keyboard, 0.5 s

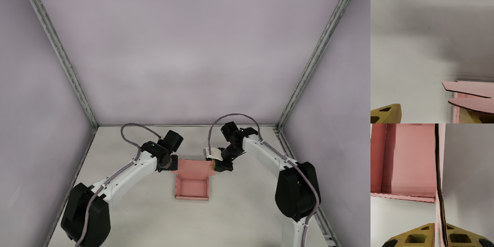R 137 739 451, -46 89 -2, -2 1 100, 1. L -77 703 447, -1 89 45, 100 1 0, 44. Camera 861, 0 71 70, 100 -1 0

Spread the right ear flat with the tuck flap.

R> z24 L> a1 r1 w1
